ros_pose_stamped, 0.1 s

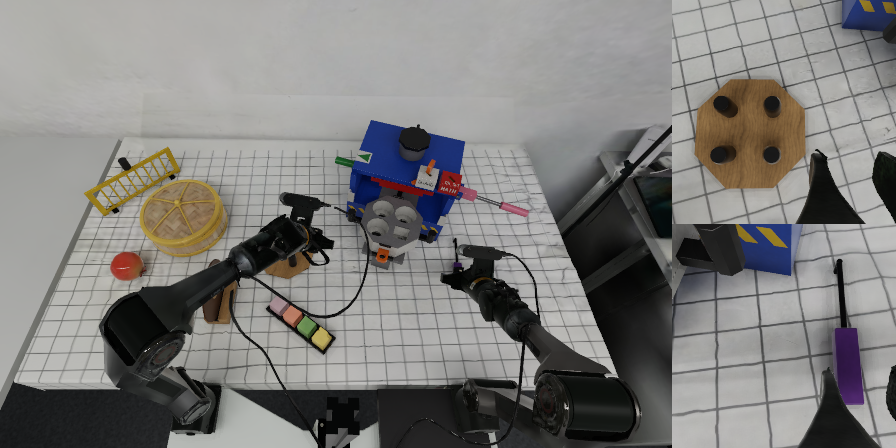R 290 -317 90, 65 -5 -76, -9 -100 -2, 32. L 335 73 179, 50 -11 -86, -23 -97 -2, 32. Camera -104 22 910, 55 -2 -84, 0 -100 2
right_pose: {position: {x: 0.2903, y: -0.3174, z: 0.0905}, orientation: {x: 0.936, y: -0.047, z: 0.349, w: 0.009}}
right_gripper: {position: 0.0323}
left_pose: {position: {x: 0.3353, y: 0.0728, z: 0.1787}, orientation: {x: 0.957, y: -0.114, z: 0.267, w: 0.024}}
left_gripper: {position: 0.0317}

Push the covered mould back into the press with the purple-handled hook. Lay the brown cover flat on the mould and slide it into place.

right_pose: {position: {x: 0.2846, y: -0.3296, z: 0.0612}, orientation: {x: 0.926, y: -0.054, z: 0.373, w: 0.021}}
left_pose: {position: {x: 0.2771, y: 0.1307, z: 0.1883}, orientation: {x: 0.957, y: -0.091, z: 0.274, w: 0.023}}
left_gripper: {position: 0.0322}
